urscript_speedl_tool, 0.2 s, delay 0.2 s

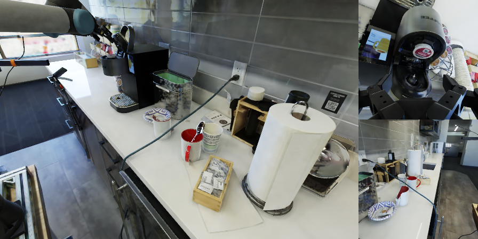R -375 159 992, 28 70 65, -91 0 40, 85. Camera 545, 1 54 84, 100 -2 0

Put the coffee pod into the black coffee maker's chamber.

speedl(in_tool([0.000, 0.000, 0.000, 0.00, 0.00, 0.00]), a=5)
rq_move(0)
